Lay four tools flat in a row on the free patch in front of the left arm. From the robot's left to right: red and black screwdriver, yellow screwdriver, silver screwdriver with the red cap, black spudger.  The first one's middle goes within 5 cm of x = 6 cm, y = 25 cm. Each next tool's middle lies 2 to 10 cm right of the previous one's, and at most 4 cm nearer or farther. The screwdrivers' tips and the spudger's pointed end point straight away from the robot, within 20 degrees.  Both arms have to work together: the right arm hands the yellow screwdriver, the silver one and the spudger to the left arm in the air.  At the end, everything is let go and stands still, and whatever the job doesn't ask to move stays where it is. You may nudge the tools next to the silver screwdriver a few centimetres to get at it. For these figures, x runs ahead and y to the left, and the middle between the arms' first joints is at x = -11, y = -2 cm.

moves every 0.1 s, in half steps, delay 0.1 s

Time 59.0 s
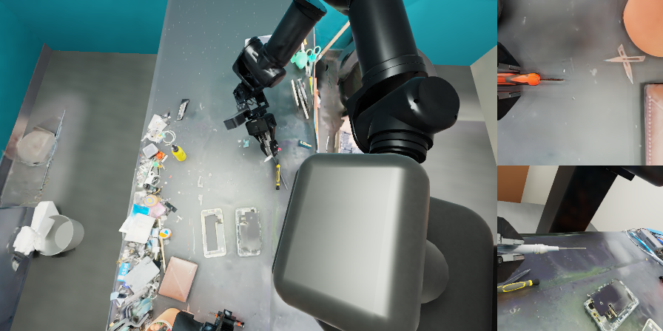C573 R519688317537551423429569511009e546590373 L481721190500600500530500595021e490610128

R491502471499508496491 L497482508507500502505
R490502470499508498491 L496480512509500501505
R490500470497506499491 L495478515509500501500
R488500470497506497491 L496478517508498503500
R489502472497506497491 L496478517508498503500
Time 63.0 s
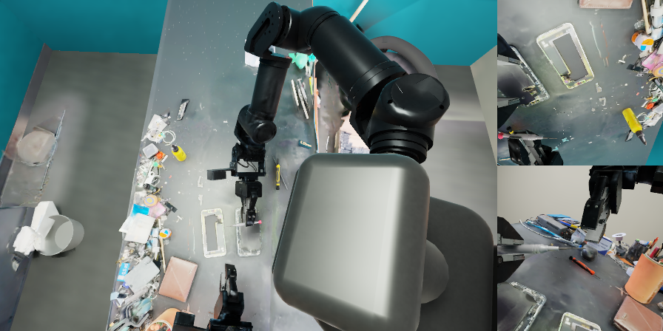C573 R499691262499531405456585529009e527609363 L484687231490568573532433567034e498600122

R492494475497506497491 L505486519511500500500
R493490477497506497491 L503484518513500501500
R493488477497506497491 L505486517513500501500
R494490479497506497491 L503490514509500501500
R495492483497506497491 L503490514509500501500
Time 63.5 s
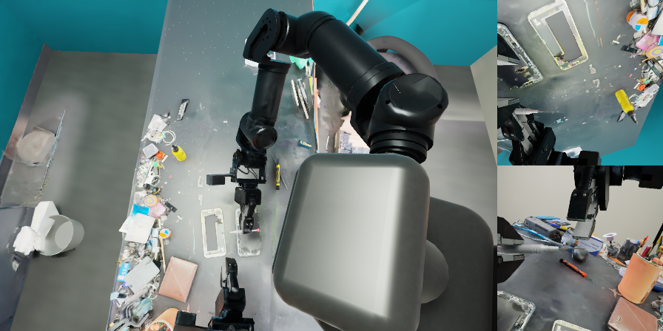C573 R497690257494529405460587529009e526611362 L485683236490560579533427560034e497601122

R497494486 L502492510507500502500
R495488483497506497491 L503490514511500500500
R491482478497510497491 L504484520516500502500
R492480475496512495491 L504484522516500502500
R493484483497508497491 L504490516511500500500
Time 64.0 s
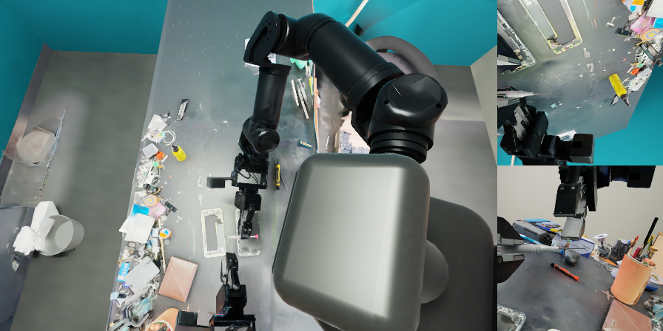C573 R495687252489527405464589530009e526612361 L486679240489551585534421551034e497603123

R495488487497506499491 L503490512511500500500
R492488486497508497491 L501488514512500502500
R496492491 L503496507506500500500
R499496496
hold
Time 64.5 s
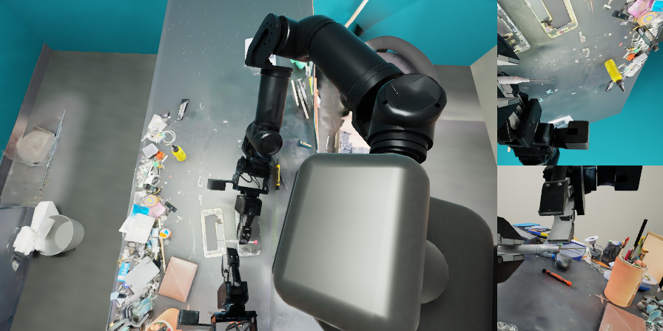C573 R495685249485526405467590529009e527613361 L486677243488544589534417545034e496605123

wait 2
L500506511
L500512522
L500508517
L498508518
L496512523
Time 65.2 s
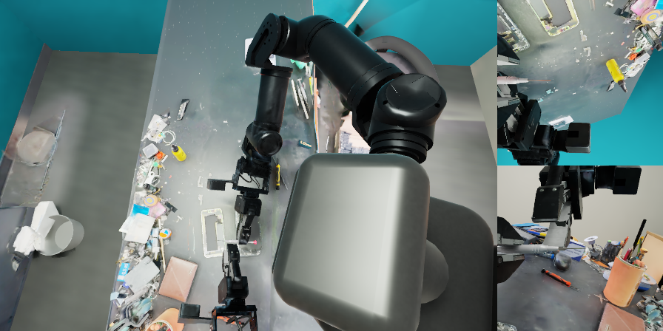C573 R494685249484525405468590529009e527613361 L486679246489544589534417545034e494608125

L498512527
L497508519
L497506514501500502486
L495506515501500502486
L497502510501500502470
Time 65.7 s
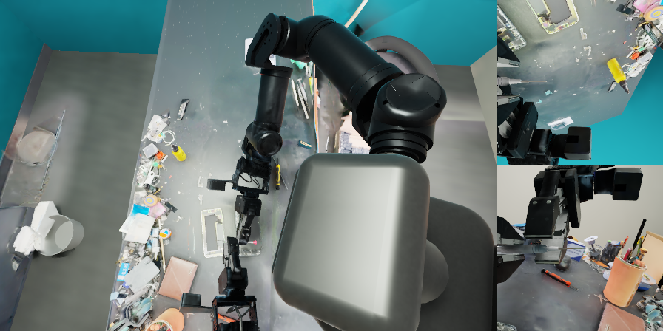C573 R494685249484525405468590529009e527613361 L486682251489544589534417545027e492613128

L495500504500500500477
L496500501500500500489
L497498503501500502492
R500500500501498502521 L496498501501500502492
R500500500500498500521 L498498501501500502492
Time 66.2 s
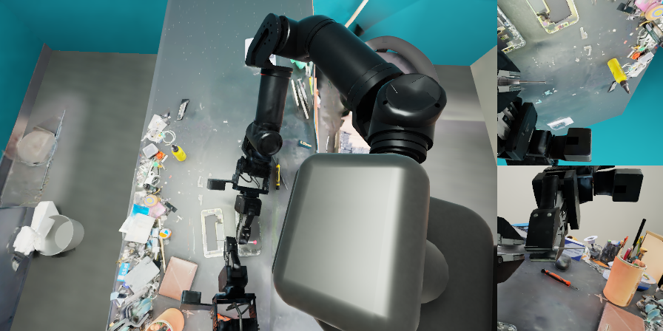C573 R494685249484526405468590530011e527613361 L486682252489544589534417545009e492614129

R503498507505496502519 L499494492494500500492
R502498516509492505507 L500490485488500498492
R505498524514488507505 L498494479485500500492
R505498530516486509500 L497502477483500500492
R506496532517486510500 L497504475484500498492
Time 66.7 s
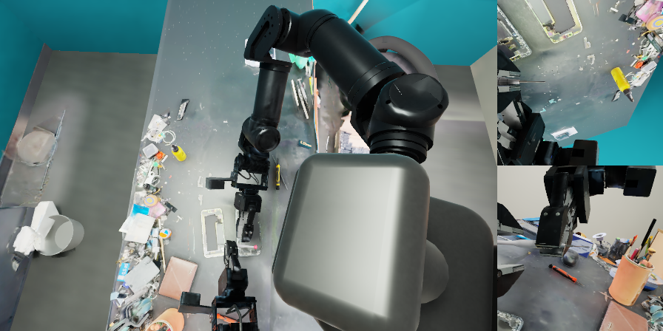C573 R496684252490532406463587533032e527609362 L486682248489552585533422552009e492611127

R501498523512490508500 L498500484489500500492
R504504520511492506500 L495506487489500500492
R513512523513488506500 L499514486487500499492
R515514526514488507500 L495516483487500499492
R512512525514488507500 L497516482487500499492
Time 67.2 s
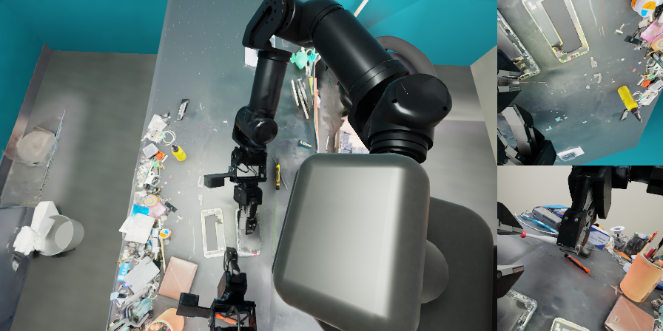C573 R498685258497542409453580538033e527603364 L486685244490562578532428562009e493608126

R514512525514488507505 L495516483487500501492
R514512525514488507505 L495516483487500499492
R514514525514490507500 L495518481487500499492
R514514525514488507500 L493516481485500500492
R509508518508492503500 L496510489491500499492
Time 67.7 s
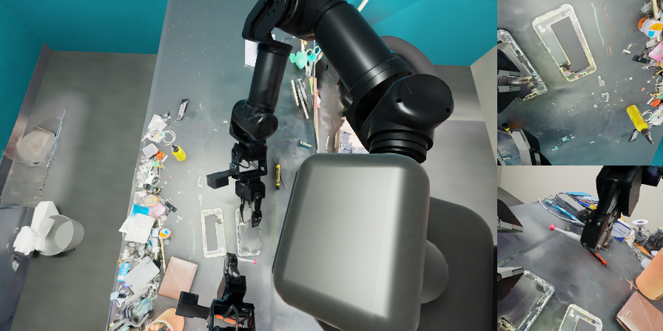C573 R501689264503552415444572542037e527600365 L486690239492572569531436570009e492608126

R507508517509494505500 L494508491494500500491
R513514523513490506500 L497516486489500500492
R517514526514488507500 L498518484485500500492
R514514525514488507500 L498516484487502499492
R508508516508494503500 L497508493493502498492
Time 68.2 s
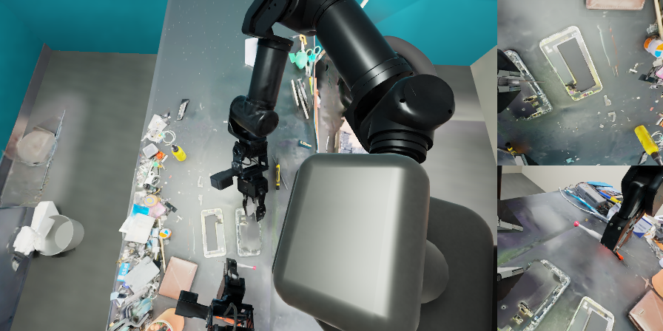C573 R504691269507560421437564543037e527597366 L486694235492579561531443576009e491608127

R508508516509492505500 L494510491491500499491
R513514521513488506500 L497514486487500499492
R516514524514488507500 L496516484487500499492
R516514524514488507500 L496516484487500499492
R510508515508494503500 L496510491494500500492
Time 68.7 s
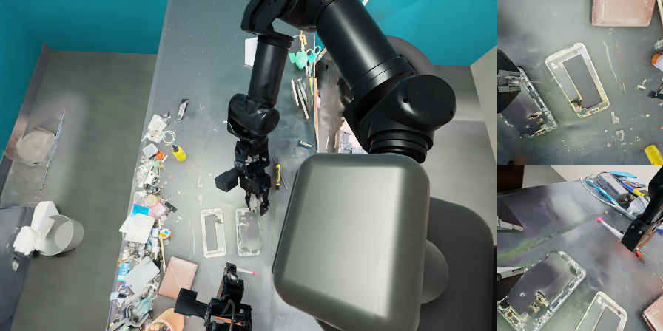C573 R507694273510568428430557543037e527594366 L485697231494585553530451582009e490609128

R508508516509492505505 L497510493494500500492
R513512521513490506505 L498514484487500499492
R516514524514488507500 L500518483486500497492
R516514524514486507500 L496516484487500499492
R510508515508492503500 L496510491492500501491
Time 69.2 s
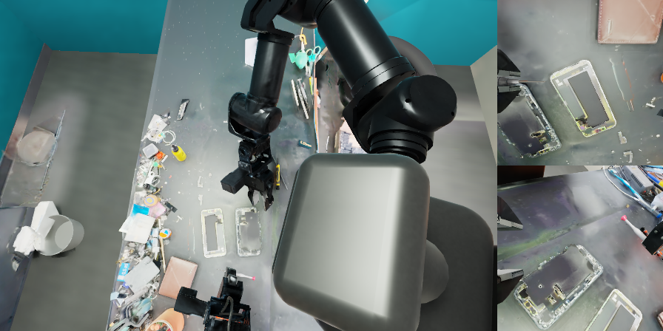C573 R510697278512575435423549542041e526592366 L485701228495590544530460586009e489610129

R508508516508492503500 L497510493493502498491
R513512521513490506500 L499516486488500498491
R516514524514488507500 L496518484485500500492
R516512524514486507500e503498501 L498516484487500499492
R510508515510492503500 L499510492493500498492
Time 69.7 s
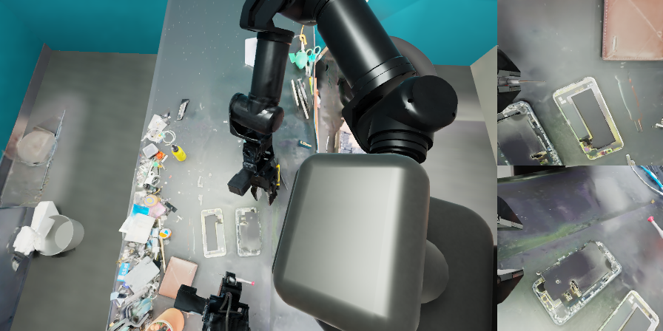C573 R513700283514582444418541539041e526591366 L484705224496594534530469590009e487612130

R509506512508494503505 L500512489491500499491
R513512521511490506505 L500516485487502499492
R516514524514488507500 L500518483486502497492
R516514524514488507500 L498518484487500499492e500516506
R512508515508492503500 L500512489491500499491e505514502
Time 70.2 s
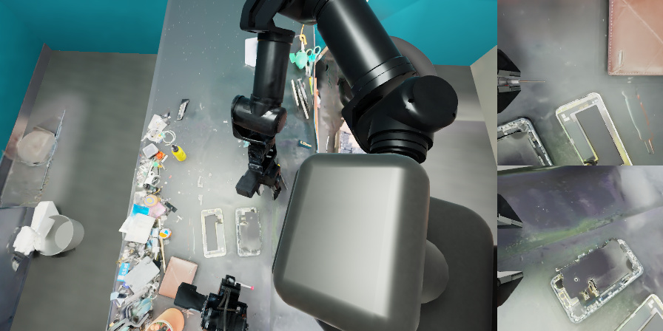C573 R516703288513588454413532536045e525590365 L484708220497597524530478593009e486614132

R510508515508492503500 L503512490493500498491
R513512521511488506500 L500516485488500498491
R516514524514486507500 L500518483486500497492
R516514524514486507500 L500518483486500497492
R510508515508492503500 L500512489491500499491
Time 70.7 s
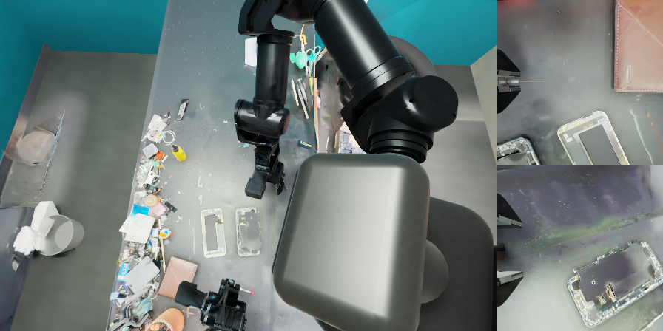C573 R519706293512592463408524531046e524589364 L484712216498599514530487595009e485617134

R512508515510492503500 L501512491493500498492
R513510521513490506500 L501514487488500498492
R514512520511488506500 L500516485488502498492
R514512520510490505500 L500516489491502499492
R516510518510492503500 L499514487491500499491
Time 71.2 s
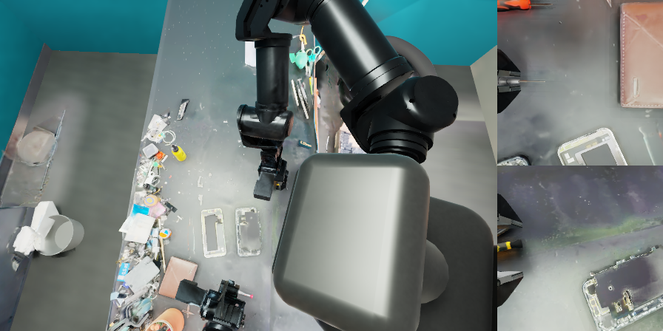C573 R521708297510596473405517525046e521589363 L483716213499600505530495595009e484619136

R514508514508490503500 L502514493493500498491
R511508513509490505500 L502514495
R511508513508492503500 L503514497
R511508511507492502500 L503514497
R509506512508494503500 L503512497
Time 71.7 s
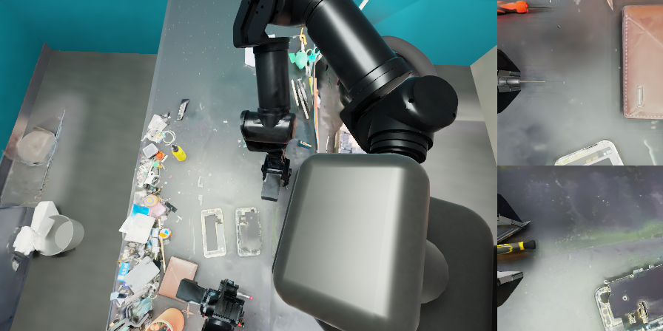C573 R524710300508598480403512520046e519590362 L483719212500600502530499595009e483621138

R508506510508494503500 L503510497497500499491
R512506508505494502500 L503510497
R509506507504494500500 L504510499
R507504508 L504508499
R505504507505494502500 L504508499
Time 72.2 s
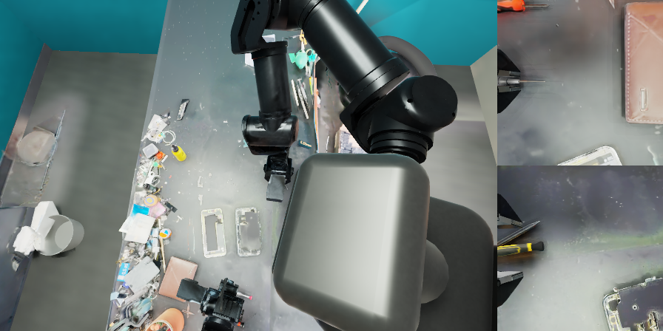C573 R525711302507599485402509516046e517591360 L483721212500600501530499595009e483622139

R506504510509492505500 L504508499
R509504507510490505500 L504508499
R509504505510492505500 L504508499
R506506504508492503500e490518491 L504508499
R509506505508492503500 L504508499
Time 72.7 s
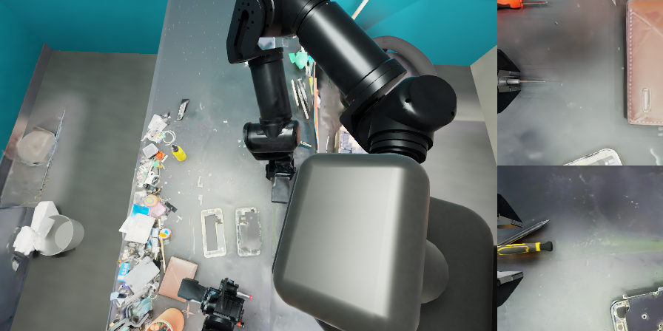C573 R526712305503600494401504511046e514593358 L483723212500600501530499595009e483623139

R504504505509490505500 L502508499
R507502502508490503500 L502508499
R504502499505494502500 L502506499
L504504499
hold
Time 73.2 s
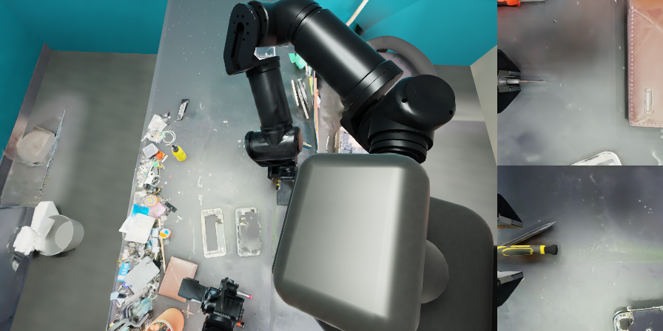C573 R527713306500600500400500505046e512597355 L483724212500600501530499595009e483623140

hold
hold
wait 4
R498510494500500500472 L500498500498500501514
R497520488500498500472 L500498500498500501513
R500524483500498500481 L501498502500500500510
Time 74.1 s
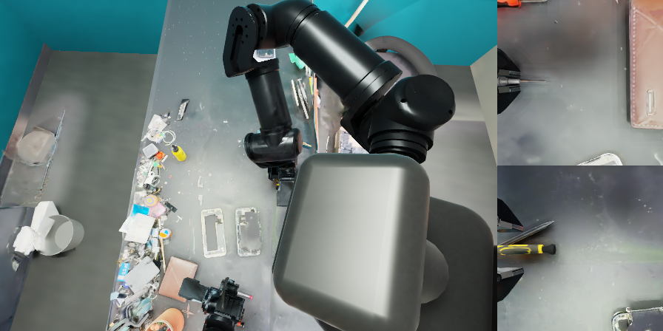C573 R527714305500600500400500504031e511598354 L483724211500600500530500595015e483623140

R500526485500500500495 L501498502500500500506
R502528488 L500496500500500500505
R503530490 L500494500
R501524491 L499494498
R500518494 L496484501
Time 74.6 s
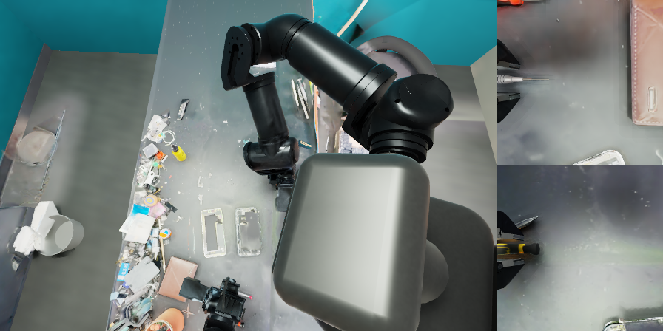C573 R527721303500600500400500504019e509604351 L484724212500600500530500595025e483623139

R499514496 L496474501
R499510498 L495476504502500499500
R502506499 L493478509503500497500
R502506499 L491476514505500496500
R502506499 L490476517506500498500
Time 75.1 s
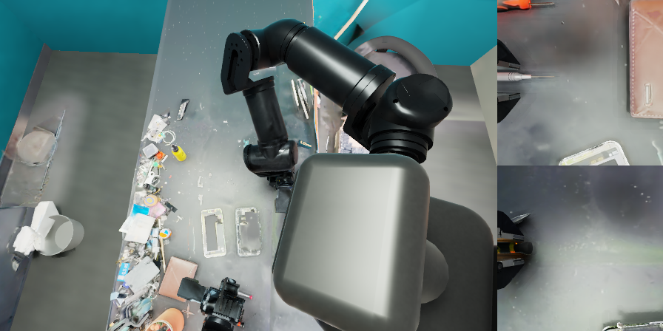C573 R526723302500600500400500504019e509606350 L484719213503600501530498595025e483621139

R503504501499498498481 L490478519507500497500
R503502501499498498481 L492480523509500494500
R501500502500500500488 L490486517507500495500
R499500503500500500488 L488488520507500495500
R499500503500500500488 L490484523509500494500
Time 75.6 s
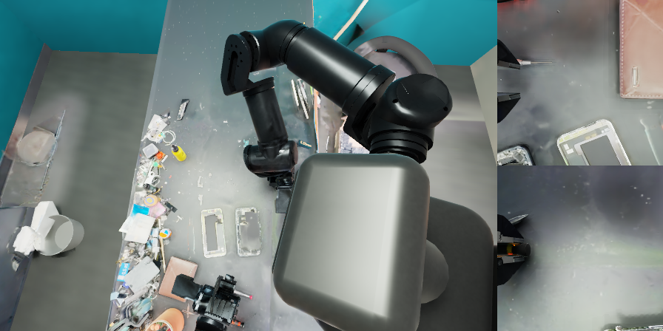C573 R527724302500600500400500503013e508607350 L483715217508599507530491595025e482620139

L490486519505500496500
R500492500 L490486519505500496500
R500484500 L491484525509500494500
R500484500 L490486519507500497500
R497480497 L490488519505500496500
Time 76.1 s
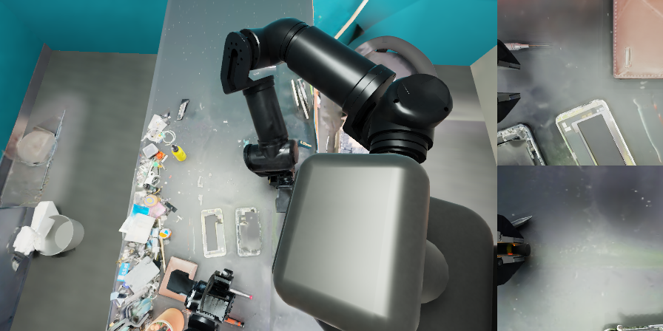C573 R527722302501600500400500503013e509606350 L482711222513598513529484594025e480620140

R496474495499500503490 L494486522508500493500
R493476494e510488513 L489486521507500497500
R490478491494496507490e513486516 L489488515506500498505
R485478484489494511490 L494488517505500496505
R488476485487494511490 L492488518505500496500
